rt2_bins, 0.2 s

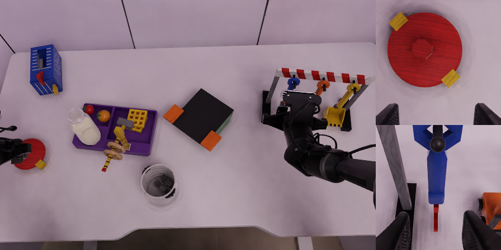R 395 -235 123, 82 -12 -55, -14 -99 0, 34. L 277 443 133, 29 6 -96, 14 -99 -2, 49. Camera -6 7 850, 44 2 -90, -1 -100 -3

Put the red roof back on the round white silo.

0 128 128 128 128 128 128 166 135 133 122 128 129 126 128
